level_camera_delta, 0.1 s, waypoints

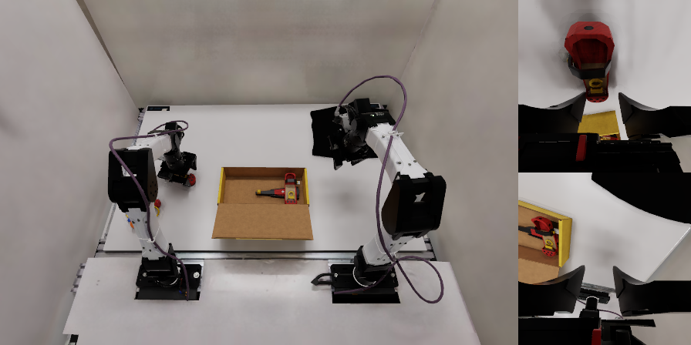R 270 781 541, -10 94 33, 97 1 26, 55. L -290 916 573, -11 99 9, 24 -6 97, 69. Camera 946, -2 84 54, 100 2 0

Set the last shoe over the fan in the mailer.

R500500500499500500499 L499500498499500500501
